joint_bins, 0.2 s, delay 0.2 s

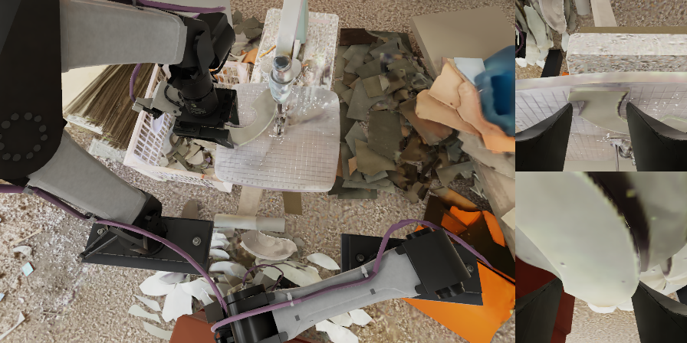R joints 114 189 70 29 -1 49, -102 -71 92, -1 -1 -100, 91 -42 0, 65. L joints -19 90 47 -47 1 -105, 225 115 518, 0 -2 -100, 100 -6 0, 54. Camera -83 4 1060, 38 8 -92, 10 -99 -4

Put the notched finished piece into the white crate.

127 113 112 128 128 125 171 137 123 135 116 128 138 141
